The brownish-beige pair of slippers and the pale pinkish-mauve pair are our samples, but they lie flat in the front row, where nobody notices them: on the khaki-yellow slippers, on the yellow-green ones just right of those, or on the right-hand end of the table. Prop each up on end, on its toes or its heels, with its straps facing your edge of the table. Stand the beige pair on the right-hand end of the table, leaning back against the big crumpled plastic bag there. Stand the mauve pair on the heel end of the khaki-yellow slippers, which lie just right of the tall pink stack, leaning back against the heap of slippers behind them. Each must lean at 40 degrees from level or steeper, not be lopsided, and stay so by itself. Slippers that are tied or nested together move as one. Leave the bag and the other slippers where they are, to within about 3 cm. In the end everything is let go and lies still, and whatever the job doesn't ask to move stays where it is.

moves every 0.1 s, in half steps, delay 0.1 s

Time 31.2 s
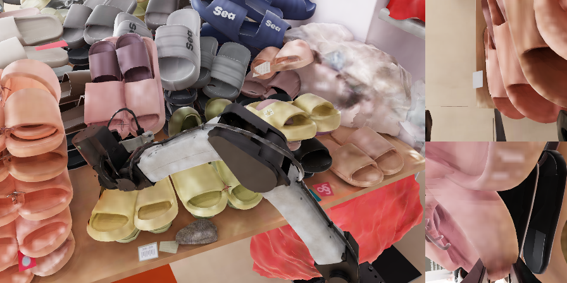C540 R439641421472527592521595478017 L385606346486589543593497537099

R498500498500498498514
R498498498
R501494496496498499505
R503494495493498496500
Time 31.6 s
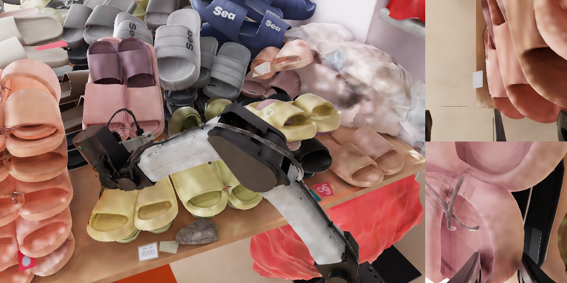C540 R438642421470529591523595477030 L385606346486589543593497537099

R506494493485496495500
R506492491481492494500
R507488487481492494500
R510484484480490496500
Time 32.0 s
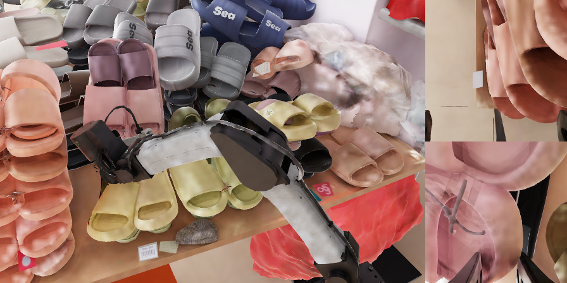C540 R438644421468540586528591469029 L385606346486589543593497537099

R512480472486492499500
R515476460492496500500
R519472449498498500500
R523466441504498501500
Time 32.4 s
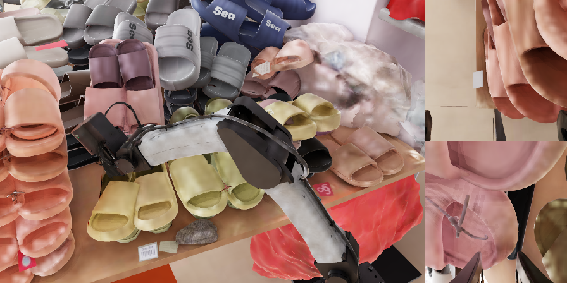C540 R440645419468548582532587462028 L385606346486589543593497537099

R530446425514494493508
R535428413524492485508
R544406409533490478513
R551392413540490474510
